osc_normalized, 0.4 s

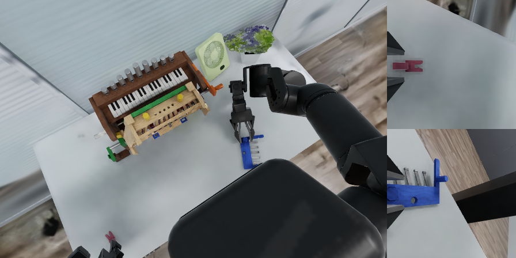R 244 -265 33, -83 27 -48, 44 85 -28, 33. L 167 349 69, 48 12 -87, 24 -97 -1, 30. Camera 163 28 848, 26 -16 -95, -52 -85 0

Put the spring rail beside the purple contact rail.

[-0.004, 0.002, -0.001, 0.000, 0.000, 0.000, 0.36, 0.000, 0.000, 0.000, 0.000, 0.000, 0.000, 0.44]
